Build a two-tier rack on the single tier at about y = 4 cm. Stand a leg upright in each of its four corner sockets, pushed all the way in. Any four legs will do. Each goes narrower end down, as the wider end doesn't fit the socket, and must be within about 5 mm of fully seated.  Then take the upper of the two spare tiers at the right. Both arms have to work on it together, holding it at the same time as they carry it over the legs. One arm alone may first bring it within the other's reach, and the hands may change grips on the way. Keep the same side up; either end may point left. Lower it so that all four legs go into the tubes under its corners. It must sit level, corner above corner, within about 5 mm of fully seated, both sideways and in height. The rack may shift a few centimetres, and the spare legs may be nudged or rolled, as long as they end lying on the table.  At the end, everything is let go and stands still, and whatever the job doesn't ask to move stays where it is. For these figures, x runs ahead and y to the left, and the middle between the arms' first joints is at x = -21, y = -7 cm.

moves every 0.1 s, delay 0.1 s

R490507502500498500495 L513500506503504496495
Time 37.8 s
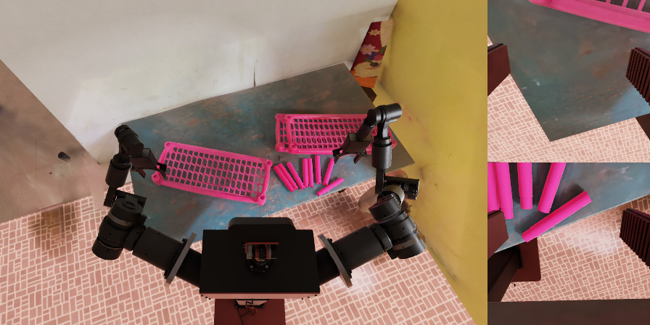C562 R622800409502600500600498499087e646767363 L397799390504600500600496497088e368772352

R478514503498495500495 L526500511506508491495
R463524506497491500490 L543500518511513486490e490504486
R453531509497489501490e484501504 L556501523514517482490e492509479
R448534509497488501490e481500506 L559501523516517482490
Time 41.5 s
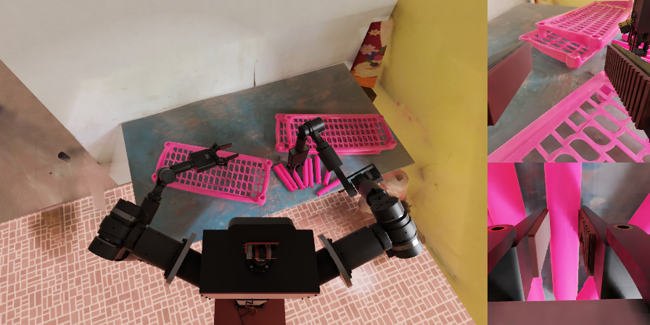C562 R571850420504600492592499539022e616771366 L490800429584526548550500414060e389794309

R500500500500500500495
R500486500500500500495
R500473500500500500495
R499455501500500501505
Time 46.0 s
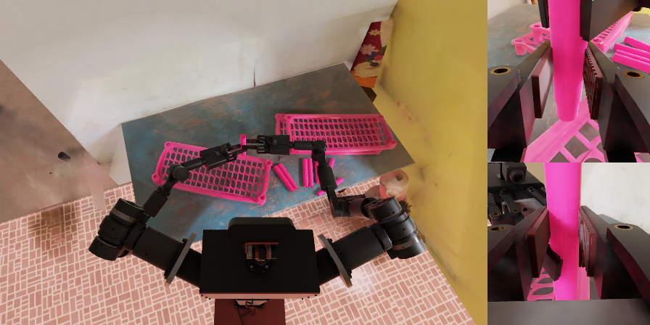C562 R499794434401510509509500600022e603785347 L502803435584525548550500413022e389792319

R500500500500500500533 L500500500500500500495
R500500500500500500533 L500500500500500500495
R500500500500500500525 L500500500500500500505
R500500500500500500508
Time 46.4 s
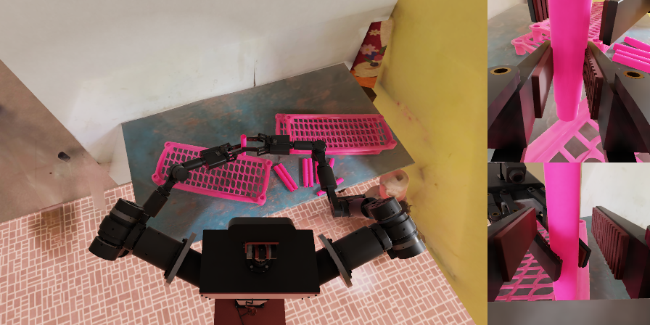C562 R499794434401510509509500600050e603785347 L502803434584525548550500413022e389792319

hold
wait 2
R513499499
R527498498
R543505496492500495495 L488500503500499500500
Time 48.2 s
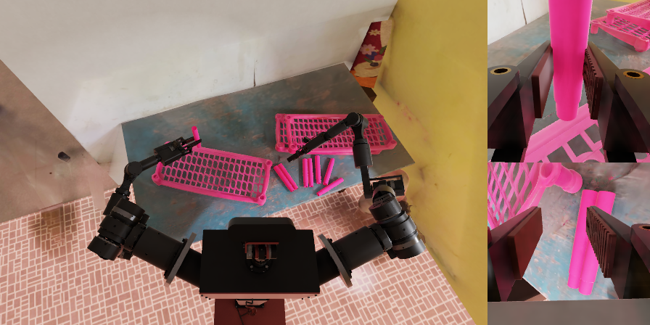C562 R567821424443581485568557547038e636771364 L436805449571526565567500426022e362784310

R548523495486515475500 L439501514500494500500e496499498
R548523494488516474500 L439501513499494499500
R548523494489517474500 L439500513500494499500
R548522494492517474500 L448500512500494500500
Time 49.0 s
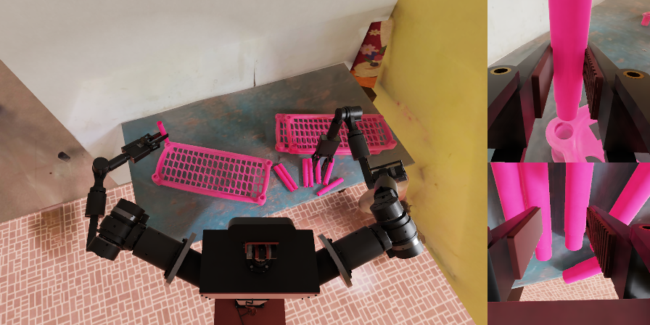C562 R602838420495597475600504495038e636763370 L398807457562527573576500435022e357781311

R503502499 L499514501
L500508500
L501502500
hold
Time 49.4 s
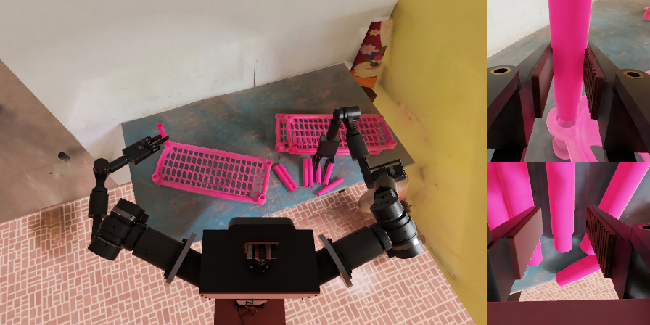C562 R604839419499597474600499492038e635763370 L397812457562527573576500435022e360783312

hold
R500508500 L500503502501499499500
R500516499 L501506503
R500519499 L501509502
R500518499 L500509501
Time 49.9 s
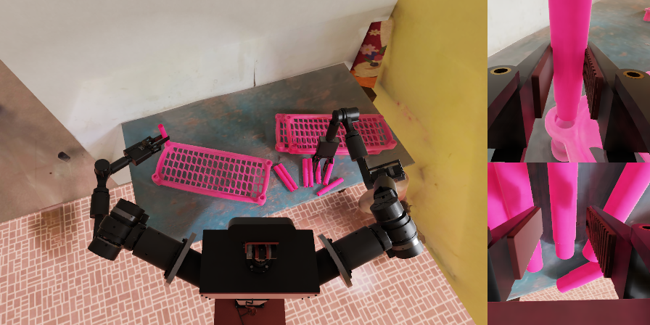C562 R604843420499597474600499492038e635764370 L398814458562526574576500435022e361784313

R500517499 L500509500
R500517499 L500509500
R500510499501500500495 L500510500
R500503499500500500495 L501511500
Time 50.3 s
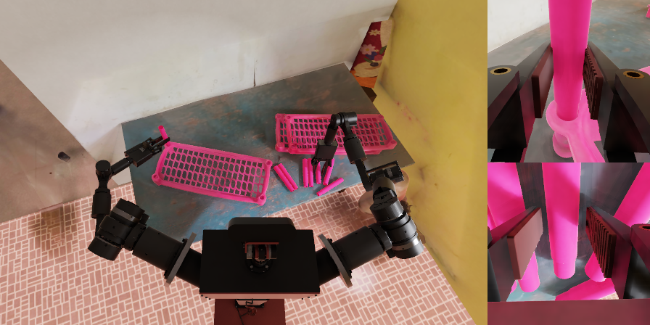C562 R604849419499597474600499492037e634765369 L397818458562526574577500436022e362784313

R500500500500500500490 L501511501
R499500500500500500490 L500512501
R500500500500500500490 L500507500
R500500500500500500490
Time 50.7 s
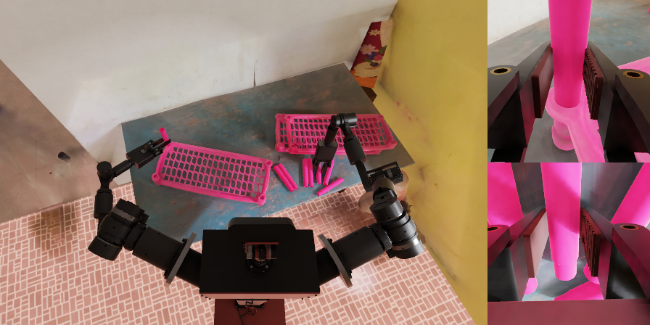C562 R604850419499597474600499492025e634766368 L398822458562526574577500436022e364785314

R500500500500500500490
R500500500500500500490
R500500500500500500490
R500500500500500500495
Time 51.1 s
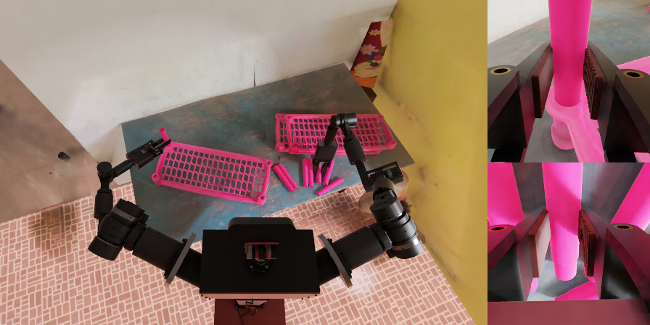C562 R604850419499597474600499492022e634766368 L398823458562526574577500436022e364785314

R500500500500500500495 L500500500500500500534
R500500500500500500495 L500500500500500500534
R500500500500500500505 L500500500500500500525
L500500500500500500507
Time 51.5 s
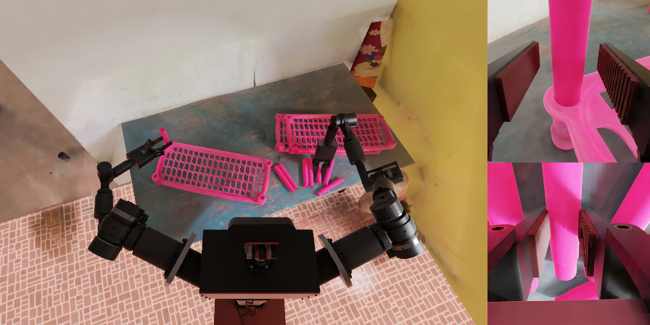C562 R604850419499597474600499492022e634766368 L398823458562526574577500436054e364785314

hold
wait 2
R499496491 L492496490
R499493481 L484493480
R499473486500499501500 L486490463
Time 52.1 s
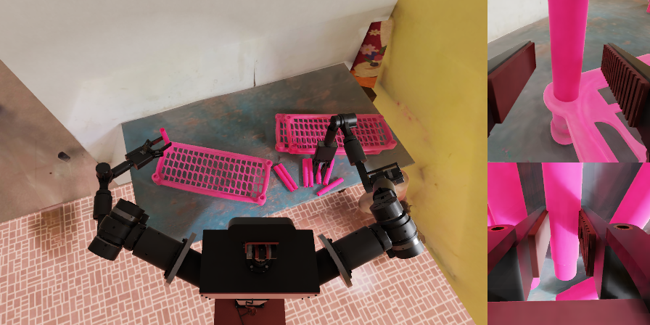C562 R603848416499597475600499492022e636766367 L395822454562526574577500436054e363785309

R498455494500498502500 L493488449
R482458492501489511500 L520488456500502500506
R466467486501481520500 L544490467500504500506
R460476482502479524500 L559489481500506500505e518507485
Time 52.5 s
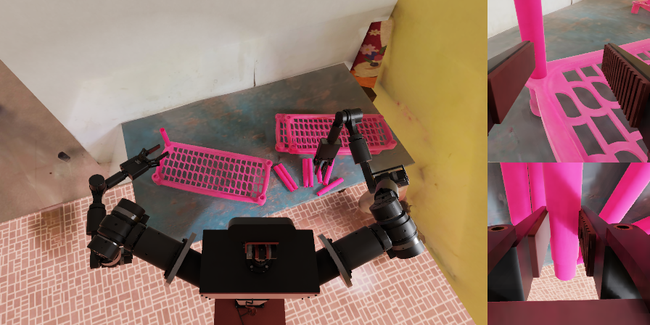C562 R596832411488596474599515509022e639767365 L402815437564525572575499434058e364785295

R460484480504479525500 L562490491500507500500e518509498
R459486480506479526500 L565488496501507501500
R458487480507479526500 L564488496500507501500
R458486479509481525500 L565488495501507500500
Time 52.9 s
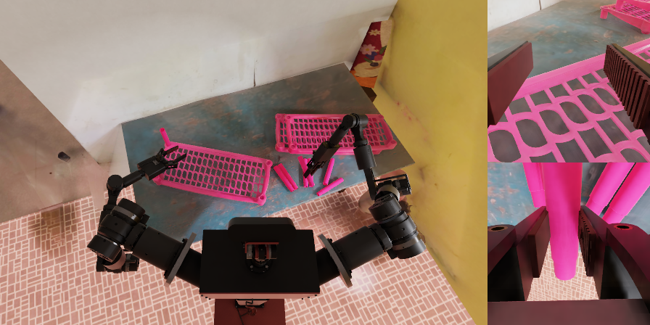C562 R579825403461588473577547543022e641773358 L428812434571527565568499427059e370787294

R458486479511482525500 L564488495501507500500e518508510
R458486479513482525500 L564488495500507500500
R458486480514483525500 L565488496501507500500
R458486479516485525500 L565488496501507500500
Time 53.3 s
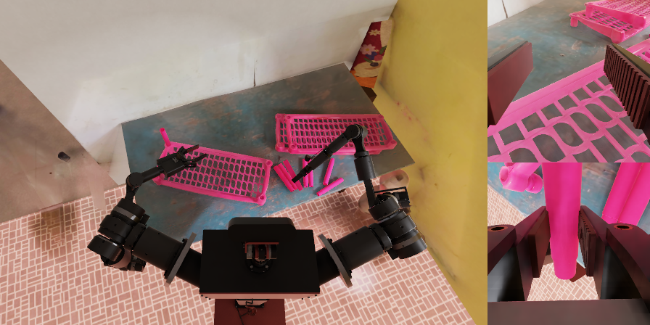C562 R563820396441576474545558568022e641780349 L451808432576526559562499421059e376790298

R458485479517486525500 L565487496501507500500
R458485479518487525500 L564487496502507500500
R458486479519489524500 L563487495501507500500
R458486479520491524500 L549490496501505500500e507501521
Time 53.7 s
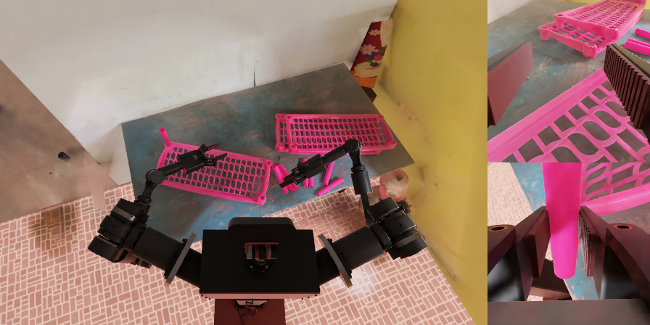C562 R542813386419555478503541591022e636788334 L481802430582526551553499415059e383792307

R458485479521492524500 L536492498501504500500e500499518
R461486480520494522500 L518497499
R464486482519496520500 L505498500
R475496488512498513500
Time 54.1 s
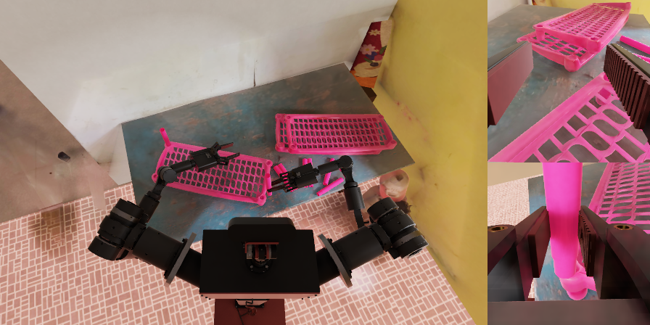C562 R527808380408535482485510598022e630793321 L491799429584525548549500413059e385792312

R486506492505499507500 Le489497503
R494513497502500503500 Le488496504
R498515499
R500508500
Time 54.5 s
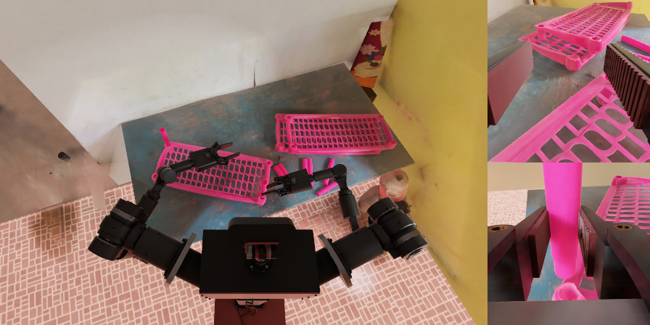C562 R522811377405527484483499598022e626795315 L491799430584525548550500413059e383792313

R500503500
hold
hold
hold
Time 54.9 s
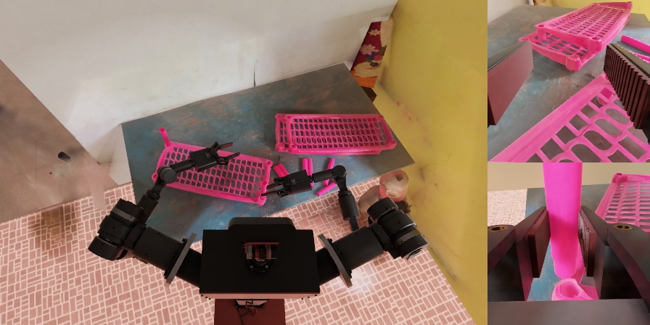C562 R522812377405527484483500599022e626795315 L491799430584525548550500413059e383792313

hold
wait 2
R501502503
R501505505499500499500
R501508504
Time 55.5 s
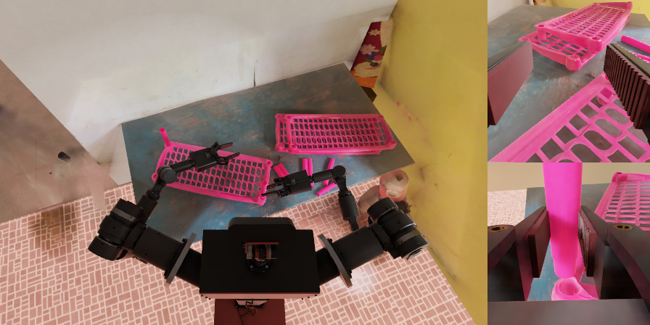C562 R522813377405527484483500599022e625795315 L491799430584525548550500413059e383792313

R500509503
R500510501
R500510500
R500510500
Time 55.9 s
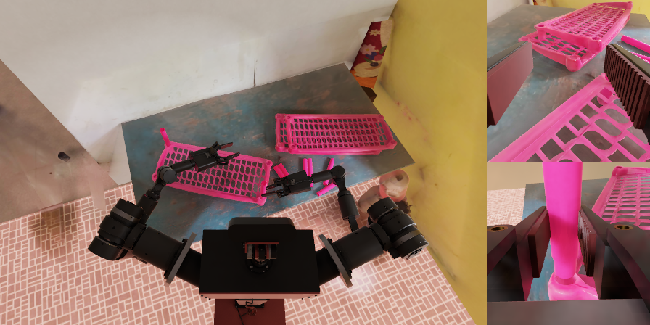C562 R522818378405528483483501599022e625795316 L491799430584525548550500413059e383792313

R500510500
R500511500
R500512500
R500513500
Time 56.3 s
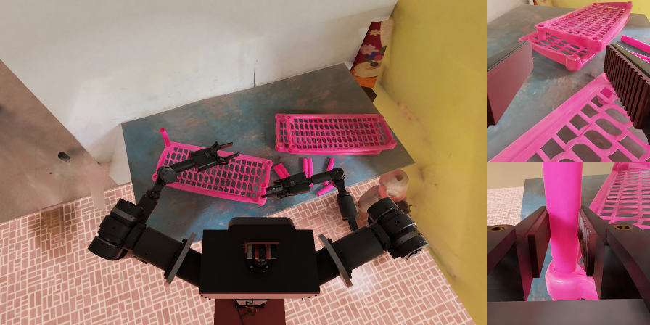C562 R523822378405528483483501599022e625795316 L491799430584525548550500413059e383792313

R500514500
R500508500
R500503500
hold
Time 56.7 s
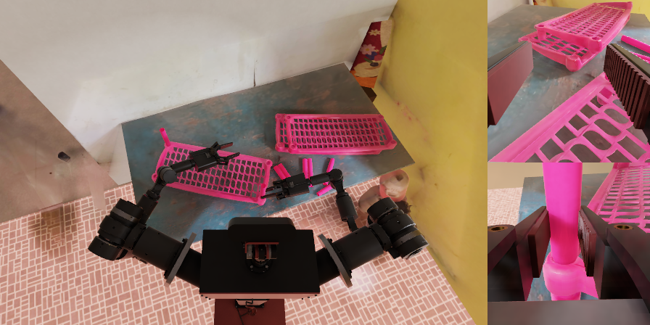C562 R522825379405527483483500598022e624795316 L491799430584525548550500413059e383792313

hold
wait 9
R500501500500500500533
R500502500499500500533
R500501500499500500526
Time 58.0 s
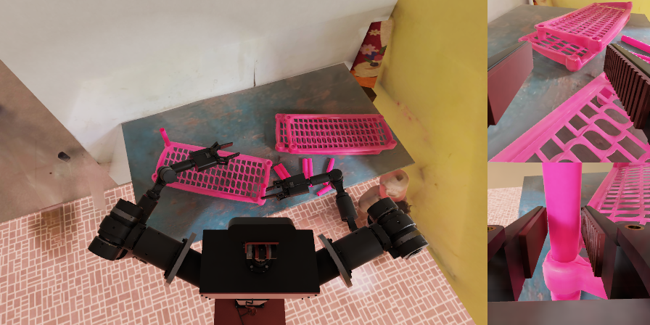C562 R522825379405527483483501599038e624795316 L491799430584525548550500413059e383792313

R500499500500500500508
hold
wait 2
R513496502
R526493504
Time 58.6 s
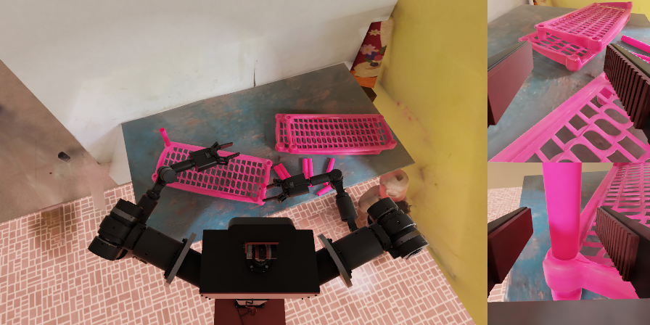C562 R524825379405527483483502598053e626794317 L491799430584525548550500413059e383792313

R534497513495502491495
R537501521489504482495
R529506524488505476495
R520510526486507473490
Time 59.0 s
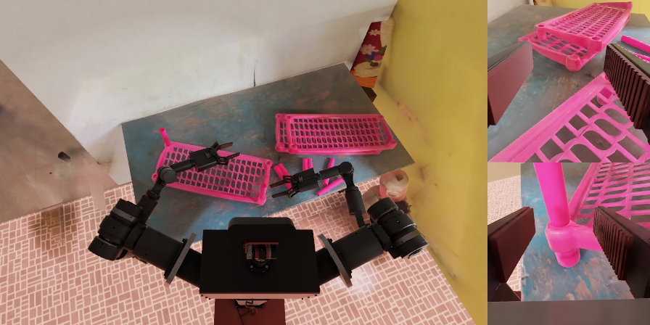C562 R538826386413546483492522597049e632792324 L491799430584525548550500413059e383792313

R516510526487509472490
R516510526489510472490
R516510527490512472500
R516510527491514472500
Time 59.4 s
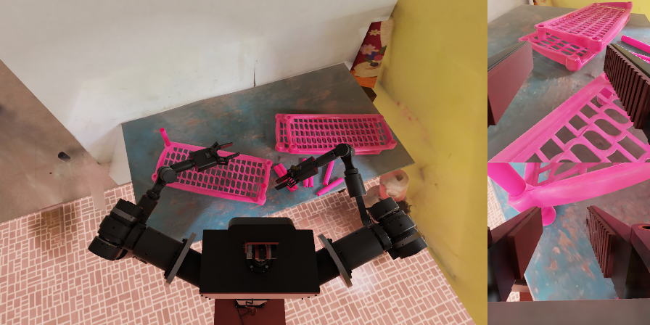C562 R544830394432571483518539590037e633787338 L491799430584525548550500413059e383792313

R516509527493515473500
R515508527494516473500
R515509526495517473500
R515508527497517473500
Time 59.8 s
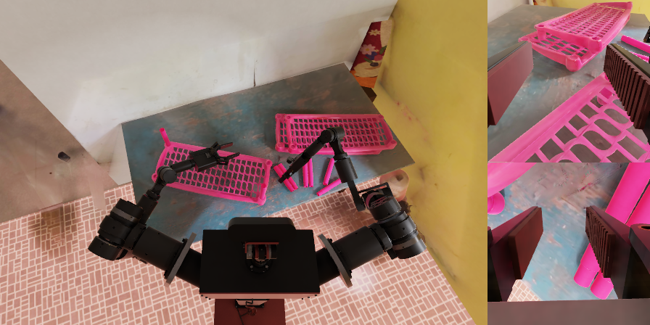C562 R553835407467593487561532573037e624779356 L491799430584525548550500413059e383792313

R515507527499518474500
R514508525501519474500
R510506520502515480500
R507504515502510485500
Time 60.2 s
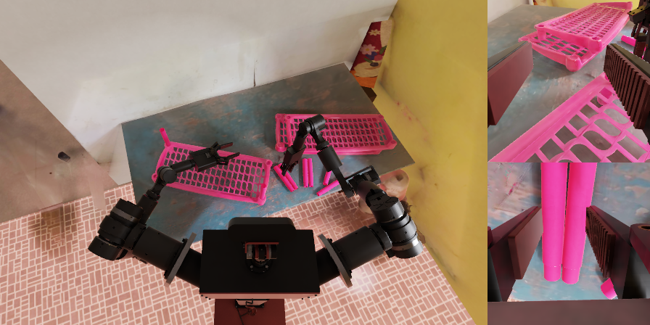C562 R559839416496600491584508554037e613771365 L491799430584525548550500413059e383792313

R503501507501505492500
hold
hold
hold
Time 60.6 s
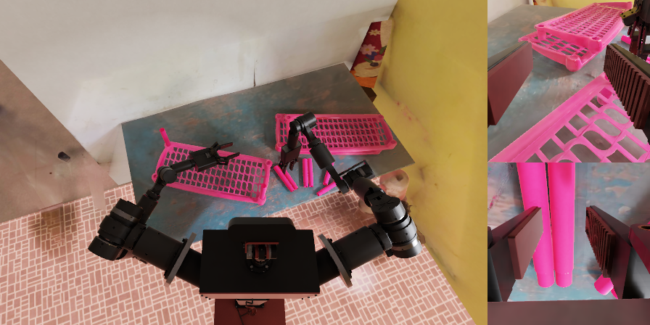C562 R560839419505600493588499548037e607769368 L491799430584525548550500413059e383792313

hold
R500505495500500500495
R500510490500500501495
R500512493500500501490
R500512497500500500490
R503508501500500500490
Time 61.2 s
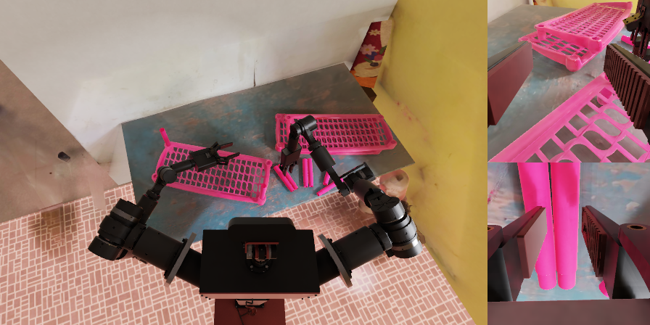C562 R560843417505600493588499548027e609770366 L491799430584525548550500413059e383792313

R507505504500500500490
R511503506500500500490
R513501507500500500491
R514500507500500500493
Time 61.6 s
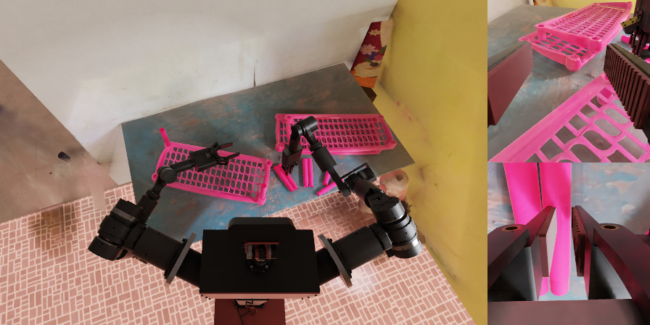C562 R563844418504600493587499549012e610771366 L491799430584525548550500413059e383792313

R514500507500500500495
R508494505500500500531
R502488503500501500537
R492486501500500500528
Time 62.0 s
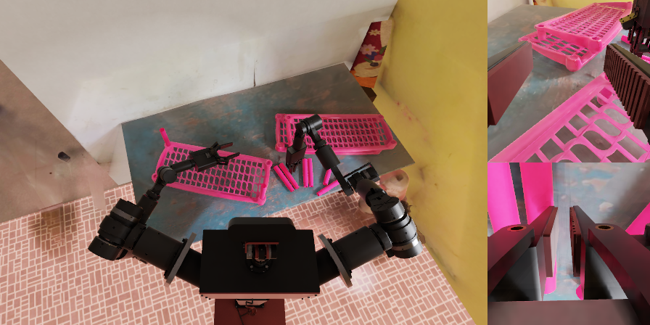C562 R568844420505600492588499548019e612770367 L491799430584525548550500413059e383792313

R484486501500500500509
R489492501
R496498501
hold
